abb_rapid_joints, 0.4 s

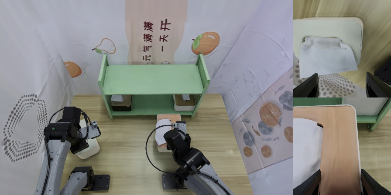R joints 36 27 30 -52 32 26, 188 -202 158, 75 -10 -65, -6 -99 9, 48. L joints 0 52 58 -83 -7 62, 150 252 189, 22 13 -97, -85 -47 -25, 59. Camera -135 -37 951, 57 -2 -82, -2 -100 1
T_ROB_R: MoveAbsJ [36.3,27.3,30.0,-52.3,31.9,25.6], vmax, fine, tool0;
T_ROB_R: g_MoveTo 48.1;
T_ROB_L: MoveAbsJ [0.5,52.2,57.9,-82.9,-7.3,62.3], vmax, fine, tool0;
T_ROB_L: g_MoveTo 58.7;

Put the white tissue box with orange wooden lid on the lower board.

T_ROB_R: MoveAbsJ [36.1,27.4,29.2,-42.0,27.7,24.3], vmax, fine, tool0;
T_ROB_R: g_MoveTo 6.2;
T_ROB_L: g_MoveTo 59.5;
